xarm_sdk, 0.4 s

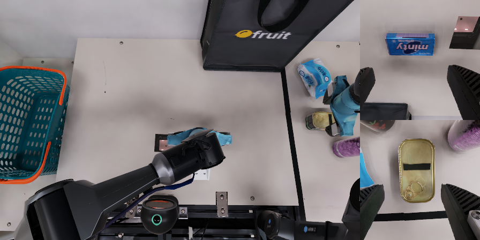R 319 -469 238, 2 -27 -96, -100 5 -4, 72. L 254 -65 229, 30 -2 -96, -2 100 -3, 92. Camera 126 -8 860, 26 -1 -96, 1 -100 1
right.set_servo_cartesian([318.6, -468.8, 238.4, -177.6, -15.3, -93.6])
right.set_gripper_position(651)
left.set_servo_cartesian([253.6, -65.0, 229.0, -178.3, 17.2, -178.6])
left.set_gripper_position(828)

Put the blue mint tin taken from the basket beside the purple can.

right.set_servo_cartesian([309.8, -390.5, 240.0, -176.8, -9.6, -92.3])
right.set_gripper_position(659)
left.set_servo_cartesian([265.6, -16.3, 277.0, -172.0, 16.8, -170.7])
left.set_gripper_position(834)
